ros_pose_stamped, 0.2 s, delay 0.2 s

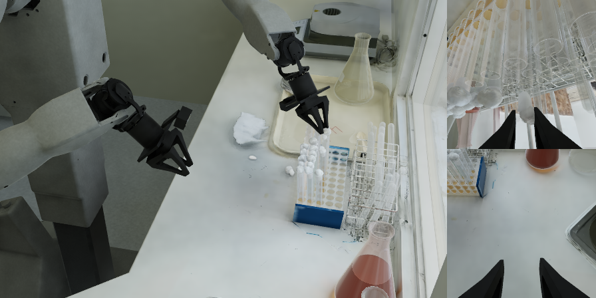R 441 -259 243, 71 -1 -70, -1 -100 0, 33. L 716 32 185, 53 -36 -77, 63 77 8, 17. Base. Camera 718 -1150 994, -17 78 -60, 98 21 0
right_pose: {position: {x: 0.4408, y: -0.2594, z: 0.2432}, orientation: {x: 0.922, y: -0.003, z: 0.388, w: 0.003}}
right_gripper: {position: 0.0332}
left_pose: {position: {x: 0.7159, y: 0.0321, z: 0.1847}, orientation: {x: 0.329, y: 0.881, z: -0.080, w: 0.330}}
left_gripper: {position: 0.0174}
base: {forward: 0.0000, left: 0.0000, turn_left: 0.000}

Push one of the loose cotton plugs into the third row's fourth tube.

right_pose: {position: {x: 0.4410, y: -0.2595, z: 0.2434}, orientation: {x: 0.921, y: -0.003, z: 0.388, w: 0.003}}
right_gripper: {position: 0.0341}
left_pose: {position: {x: 0.7180, y: 0.0330, z: 0.1807}, orientation: {x: 0.329, y: 0.881, z: -0.077, w: 0.331}}
left_gripper: {position: 0.0114}
base: {forward: -0.0001, left: 0.0002, turn_left: 0.000}
